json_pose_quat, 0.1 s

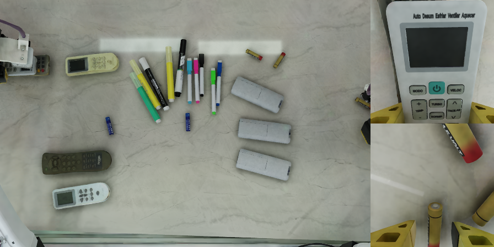R 295 -436 15, -1 0 -100, 36 -93 0, 28. L 453 437 43, -4 -1 -100, -100 -3 4, 44. Camera 151 -1 847, 20 1 -98, 0 -100 -1
{"right": {"position": [0.295, -0.436, 0.015], "rotation": [0.000, -0.983, -0.185, 0.007], "gripper": 0.028}, "left": {"position": [0.453, 0.437, 0.043], "rotation": [0.015, 0.717, -0.697, -0.011], "gripper": 0.044}}

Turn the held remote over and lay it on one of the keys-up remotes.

{"right": {"position": [0.294, -0.435, 0.012], "rotation": [0.002, -0.983, -0.183, 0.005]}, "left": {"position": [0.457, 0.433, 0.040], "rotation": [0.010, 0.715, -0.699, -0.011], "gripper": 0.033}}
